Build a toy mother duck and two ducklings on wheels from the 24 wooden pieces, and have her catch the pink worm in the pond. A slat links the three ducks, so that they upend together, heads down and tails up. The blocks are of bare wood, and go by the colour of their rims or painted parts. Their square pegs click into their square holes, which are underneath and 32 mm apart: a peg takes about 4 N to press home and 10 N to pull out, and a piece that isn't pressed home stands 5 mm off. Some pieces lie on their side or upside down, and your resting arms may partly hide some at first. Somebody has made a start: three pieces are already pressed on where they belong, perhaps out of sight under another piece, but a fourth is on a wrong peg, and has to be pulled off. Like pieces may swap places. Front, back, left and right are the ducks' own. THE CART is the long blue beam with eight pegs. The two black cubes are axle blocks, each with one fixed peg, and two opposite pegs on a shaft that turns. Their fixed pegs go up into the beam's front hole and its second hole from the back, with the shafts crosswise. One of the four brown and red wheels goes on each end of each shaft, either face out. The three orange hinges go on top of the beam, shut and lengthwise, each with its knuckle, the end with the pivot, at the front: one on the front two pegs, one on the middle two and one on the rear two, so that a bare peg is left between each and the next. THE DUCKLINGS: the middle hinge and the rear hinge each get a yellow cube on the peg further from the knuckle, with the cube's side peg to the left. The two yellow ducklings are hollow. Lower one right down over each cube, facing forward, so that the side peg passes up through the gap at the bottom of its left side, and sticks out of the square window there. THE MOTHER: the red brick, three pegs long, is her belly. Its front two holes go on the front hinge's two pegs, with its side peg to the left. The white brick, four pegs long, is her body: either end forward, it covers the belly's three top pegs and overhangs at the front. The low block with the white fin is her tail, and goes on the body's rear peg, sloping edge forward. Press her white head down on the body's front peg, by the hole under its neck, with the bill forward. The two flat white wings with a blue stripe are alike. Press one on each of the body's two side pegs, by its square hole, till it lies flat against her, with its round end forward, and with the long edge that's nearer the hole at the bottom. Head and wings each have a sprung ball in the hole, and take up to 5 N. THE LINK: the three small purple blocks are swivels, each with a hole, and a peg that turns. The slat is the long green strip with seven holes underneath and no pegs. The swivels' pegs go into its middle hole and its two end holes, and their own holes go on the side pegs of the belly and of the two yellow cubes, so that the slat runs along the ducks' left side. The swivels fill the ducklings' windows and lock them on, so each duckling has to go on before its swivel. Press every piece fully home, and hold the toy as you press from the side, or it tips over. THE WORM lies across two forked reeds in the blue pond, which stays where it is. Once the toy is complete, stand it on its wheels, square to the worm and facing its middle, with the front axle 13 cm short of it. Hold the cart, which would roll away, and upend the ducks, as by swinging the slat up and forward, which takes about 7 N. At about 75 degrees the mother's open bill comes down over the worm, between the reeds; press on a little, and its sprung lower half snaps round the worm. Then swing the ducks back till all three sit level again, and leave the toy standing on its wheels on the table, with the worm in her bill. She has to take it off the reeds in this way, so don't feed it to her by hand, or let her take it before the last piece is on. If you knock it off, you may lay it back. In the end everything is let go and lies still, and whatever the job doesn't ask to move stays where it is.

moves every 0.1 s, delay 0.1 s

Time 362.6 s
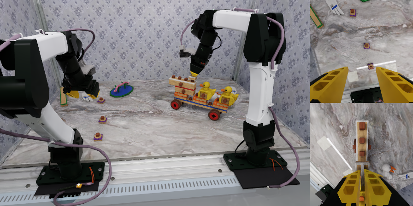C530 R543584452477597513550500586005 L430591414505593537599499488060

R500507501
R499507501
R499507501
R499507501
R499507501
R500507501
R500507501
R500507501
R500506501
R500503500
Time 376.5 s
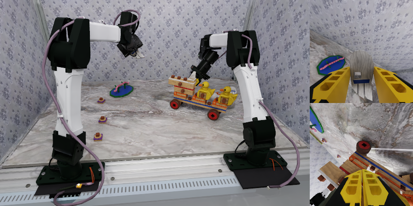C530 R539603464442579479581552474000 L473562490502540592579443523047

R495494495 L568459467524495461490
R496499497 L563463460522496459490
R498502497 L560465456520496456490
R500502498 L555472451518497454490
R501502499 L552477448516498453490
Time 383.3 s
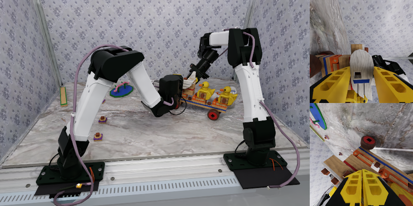C530 R537601462440577478580555475000 L524593454524499597499400499047

hold
L501500500
hold
L502500502
L503500504
L502500504
L501500503
L500500502
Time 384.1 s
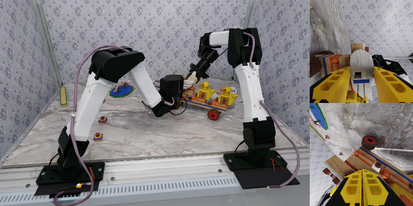C530 R537600462440577479579556475000 L524593454525499597499400499047

L500500502
L500499502
L500499502
L500500502
L500499502
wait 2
R501501499
R501502498
R501502498
R501502498
R501501498
R501502498
R501501498
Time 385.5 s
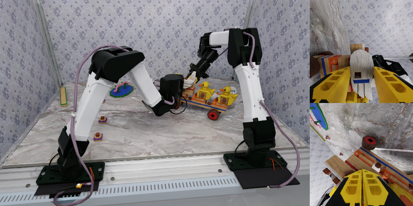C530 R537600462440577479579556476000 L524593455525499597500400499047

R501502498
R501501498
R501501498
R501501498
R501501498
R501501498
R501501498
R501501498
R499500493497499500500 L500499501
R497500490496499500500 L501498503501501499490
R495499487494498500500 L502497505
R495499486494498500500 L503497504
R494498484493498501500 L504496505
R493497481492498501500 L504496506
R492497479491497501500 L505495508501502498490
R491496476490497501500 L506494509502502498490
R490496477491497501500 L505494509502502498490
R490496478491497501500 L504494508501502498490
R490496478491497501500 L503494507
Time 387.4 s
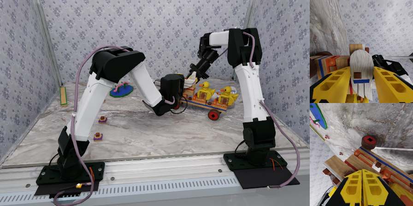C530 R537600461439576478579555474000 L525593456525499597500400499047

R490496478492497501500 L503494507
R490496478492497501500 L503494507501501498490
R490496478491497501500 L503494507
R490496478491497501500 L503494507501501498490
R490495478492497501500 L503494507501501498490
R490495478492497501500 L503494507
R495498489496499501500 L502497503501501499490
R500500500500500500500 L500500499500500500490
L500500500500500500530
L500500500500500500530
L500500500500500500526
hold
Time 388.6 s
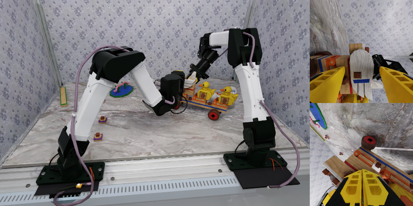C530 R537601461439576478579555474000 L526593456526499597500400499075

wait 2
L494499490499499504500
L488499481499499507500
L475496486496499520500
L464487496493499531500
L454478504491500539500
L444482508488501545500
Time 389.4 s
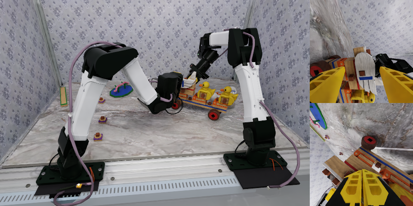C530 R537601461439576478579555474000 L520592454525507596518402503075

L434501501483503550487
L431517491477506554487
L428529479473509554490
L424533472470510552500
L422538465468513549500
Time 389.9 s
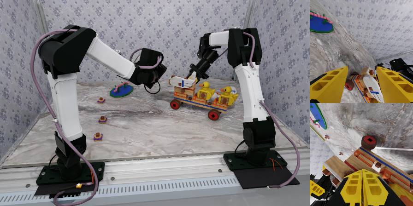C530 R537601461439576478579555474000 L495584458516534593565426516061

L422542460465514547500
L425545455462517543500
L428545452460518539500
L434543452458521532500
L439537454458522526500
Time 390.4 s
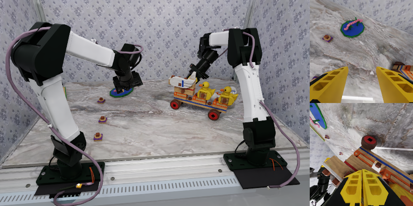C530 R536601461439576478579555474000 L466598448500574568594477525060

L445535455457524518500
L449539454454525513500
L457538452454524507500
L465532450457523501500
L478526456467519497500
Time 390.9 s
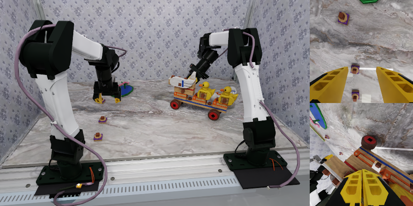C530 R536601461439576478579555474000 L443612438494597525600504506060

L487523463475514495500
L496516471483510497500
L499509477488506498500
L500504481491503499500
L499503482492502500500
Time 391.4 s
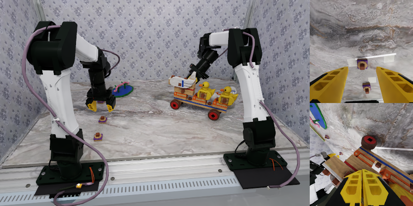C530 R536601461439576478579555474000 L439618432499600507600501492060

L498503482493501500500
L498503483493500500500
L498503484493500500500
L498503487495499500500
L499502490496499500500
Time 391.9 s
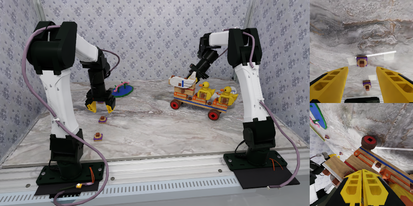C530 R536601461439576478579555474000 L439618430500600502600500491060

L499502494
L500501496
hold
hold
hold
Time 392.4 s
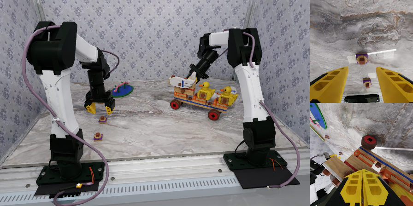C530 R536601461439576478579555474000 L439619427500600499600500491060

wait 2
L500507502
L500514502
L500520503
L501523507
L501520510504499500500
L501516512505499500500
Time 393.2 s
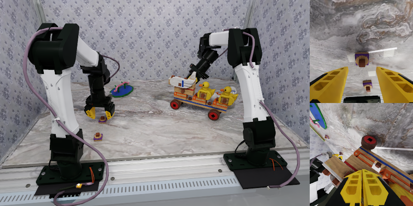C530 R536601461439576478579555474000 L438624425500600496600500491060

L501510513505499500500
L501506513505499500500
L501504511504499500500
L501503509504499500500
L501503508503499500500
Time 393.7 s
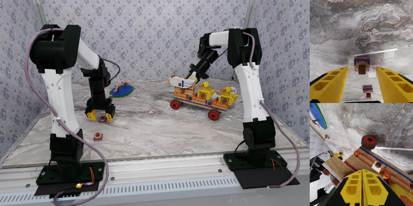C530 R536601461439576478579555474000 L438627426500600497600500491060

L501503507
L501502507
L501501505
L500500503
hold
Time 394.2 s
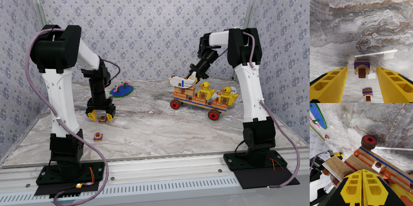C530 R536601461439576478579555474000 L438628427500600499600500492060

hold
L500499500500501501460
L500499500500501501460
L500499500500501500460
L500499501500500500471
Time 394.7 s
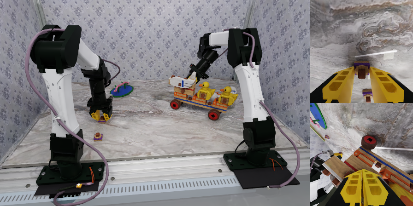C530 R536601461439576478579555474000 L438628428500600500600500492030

L500499500500501500471
L500500500500501500471
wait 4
L502486503502501501490
L504471505504502501490
L519468516516508503490
L535467527529515504490
L550470532540518503490
